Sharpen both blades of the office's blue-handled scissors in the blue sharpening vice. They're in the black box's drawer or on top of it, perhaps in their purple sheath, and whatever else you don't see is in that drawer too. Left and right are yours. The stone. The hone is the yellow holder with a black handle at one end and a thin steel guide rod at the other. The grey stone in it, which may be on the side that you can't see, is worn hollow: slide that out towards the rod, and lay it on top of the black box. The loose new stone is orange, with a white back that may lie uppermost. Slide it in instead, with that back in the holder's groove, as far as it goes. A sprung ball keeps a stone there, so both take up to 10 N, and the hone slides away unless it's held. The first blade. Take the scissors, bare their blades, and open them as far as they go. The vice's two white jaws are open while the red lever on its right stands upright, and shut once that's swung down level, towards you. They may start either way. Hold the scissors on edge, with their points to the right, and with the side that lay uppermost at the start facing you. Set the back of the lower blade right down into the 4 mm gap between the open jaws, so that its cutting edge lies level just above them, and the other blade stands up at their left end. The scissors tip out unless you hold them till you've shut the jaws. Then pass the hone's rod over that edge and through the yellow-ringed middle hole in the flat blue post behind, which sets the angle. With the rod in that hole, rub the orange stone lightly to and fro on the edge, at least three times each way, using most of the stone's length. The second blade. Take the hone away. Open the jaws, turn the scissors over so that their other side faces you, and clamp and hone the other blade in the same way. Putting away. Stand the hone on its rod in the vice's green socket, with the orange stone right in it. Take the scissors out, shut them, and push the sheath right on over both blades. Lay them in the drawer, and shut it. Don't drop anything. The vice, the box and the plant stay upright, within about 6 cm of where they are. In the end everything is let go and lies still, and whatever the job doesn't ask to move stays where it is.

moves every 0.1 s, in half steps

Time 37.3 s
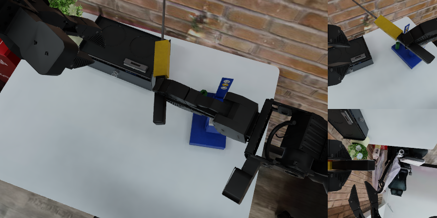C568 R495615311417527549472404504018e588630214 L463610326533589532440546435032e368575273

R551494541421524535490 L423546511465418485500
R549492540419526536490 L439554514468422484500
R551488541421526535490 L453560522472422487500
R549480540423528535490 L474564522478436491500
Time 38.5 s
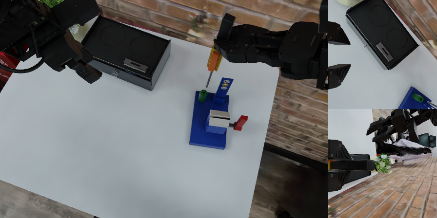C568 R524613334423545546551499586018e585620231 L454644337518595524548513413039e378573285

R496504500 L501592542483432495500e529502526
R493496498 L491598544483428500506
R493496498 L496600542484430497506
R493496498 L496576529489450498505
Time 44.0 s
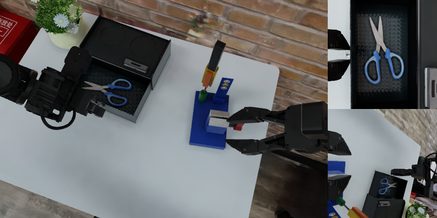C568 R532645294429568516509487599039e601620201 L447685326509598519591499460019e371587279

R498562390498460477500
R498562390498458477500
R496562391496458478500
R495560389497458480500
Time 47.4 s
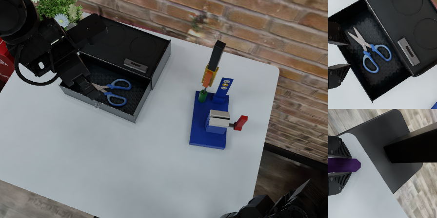C568 R533688240458586469441500581027e605616187 L448664335506599511553506415039e383575290

R499500503502500499474 L513492517496546508500
L511500513496546506500
L512506510494548507500e523468511
Re507490506 L512514515492558507500e528464513
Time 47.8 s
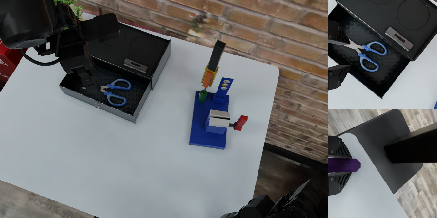C568 R533688240459586470441500581027e605615187 L451664340505600506519505402041e389571293

Re507488506 L506520523493566509500
L501546519491558510505
L501566519493552509505
L496566506494528507500
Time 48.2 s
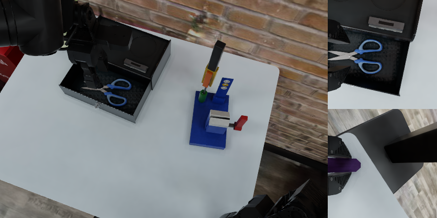C568 R533688240459586470441500581027e606614187 L453671345501600502479502402044e395569297

L494556496494506502500
L500530496
L502510493
L505500496
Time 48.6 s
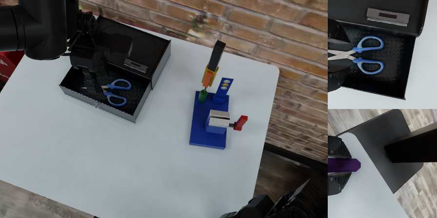C568 R533688240459586470441500581027e606614187 L451679345500600500477500403046e396572298

L505500496
L505500496
L503500497
L503500497
L503500497
L503500497
L502500495
L502500495
L503500497
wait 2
R498478501
R498458501
R487440516496526508490
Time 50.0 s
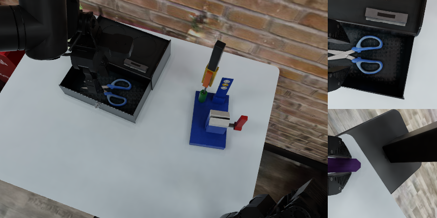C568 R531683241456585471445500583027e607612186 L452679345500600500477500403046e397572298

R471434532493552515490
R462450542487570522490
R453464547483582528490
R454472543476582534490
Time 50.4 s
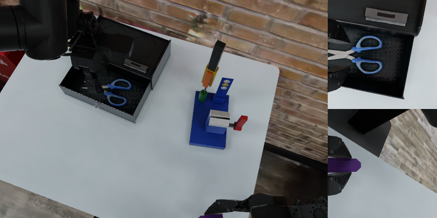C568 R522673251430572495497504600027e609606180 L452679345500600500477500403046e397572298

R453472541475578541490
R454474543466574547490
R453474541461568551490
R446488562469562531490 L498516501
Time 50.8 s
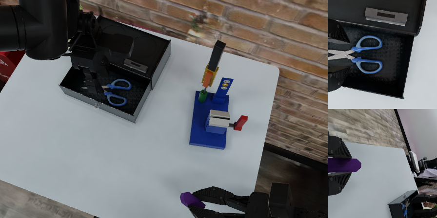C568 R513667261416549521539531587027e609605175 L452678345500600500477500403046e397572298

R435502579473554512490 L496532501
R428506582489532481490 L496542501
R437518585499514451490 L498542501
R439508582505506449490e409604659 L500532500
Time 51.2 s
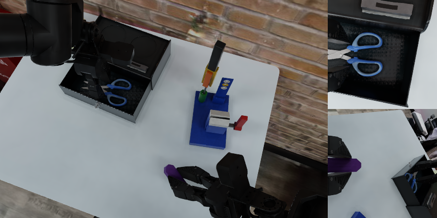C568 R502675279438569538570528566027e597625194 L451687344500600499477499403046e398576299

R441508577504504454490e390580664 L499522503
R446514573501504455490 L501510504
R447518571499502456490
R459534545499500473490
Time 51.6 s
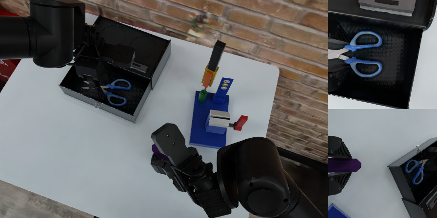C568 R495679292464584540578504562027e576635222 L451689344500600499477499403046e399577300

R473550520500500489490e481490535
R492548503e512486508 L503500501502500499488
R499532498 L504500500502500499488
R500514500498500501516 L504500499500500500460
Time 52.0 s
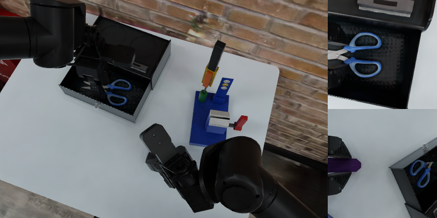C568 R491687295469586540578499562028e574634226 L452689345501600500477500403034e399577300

R499504498498500501516 L500500500500500500463
R497500499500500500513 L498500501501500502471
R497500499500500500506 L497500499501500502471
L499500498500500500471
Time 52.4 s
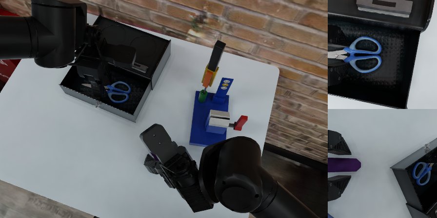C568 R492688295469586540578499562041e574634226 L452688345500600500477500403030e399576300

hold
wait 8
R500478500 L498478501
R500456500 L500456500
R505420509500504506500 L500426506
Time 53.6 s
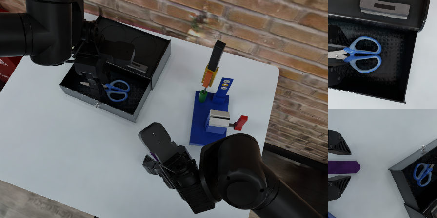C568 R491682293468586539578501562041e575633227 L452683344500600499477499403030e397574299

R512398510500506511500e528460524 L500408506
R530380517498514524500e553454504 L521404494507516491490
R545372518495524534500 L540406481512530481490
R554370519492528537500 L565410457519548470490
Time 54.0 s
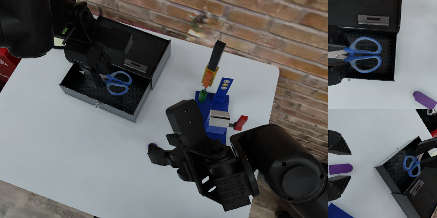C568 R494661294457582538582518554041e583626227 L456666342507600503466505406030e391568294

R550372516493526539500 L583412448526562461490
R551372517493526539495 L590414437532566459490
R548372514491526540495 L587412442537562461490
R548378514492526537495 L589412440542560463490
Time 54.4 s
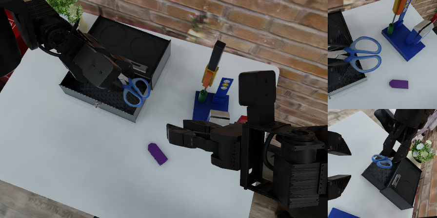C568 R503634295441570541581547537038e593620220 L474648330539591514434539436030e376572283

R545384513493524534500 L587410442548558463490e463538464
R535418508496518523500 L583414442550552467490
R525446506497512516500 L577422444549546471490
R511474502498506507500 L557442458535534481490
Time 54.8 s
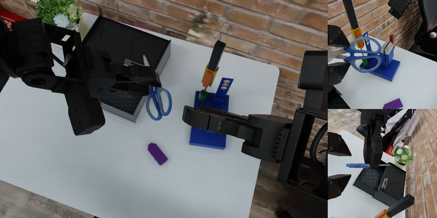C568 R509616297434559546574563524036e598617215 L492631319567570523431571484030e370578277

R505492502 L537460474523522487490
L518480491513510495490
L506492498
L500496504
